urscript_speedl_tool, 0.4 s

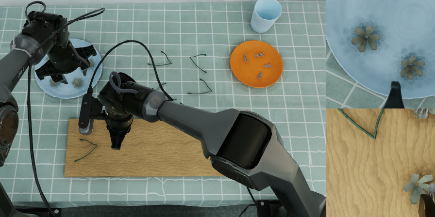R -96 800 237, -14 99 1, 8 0 100, 5. L -213 779 368, 0 100 1, 88 -1 47, 43. Camera 847, 2 94 34, 100 -2 0

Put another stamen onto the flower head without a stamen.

speedl(in_tool([0.000, -0.001, 0.000, 0.00, 0.00, 0.00]), a=5) # right
rq_move(255) # right
speedl(in_tool([0.000, 0.000, 0.000, 0.00, 0.00, 0.00]), a=5) # left
rq_move(146) # left
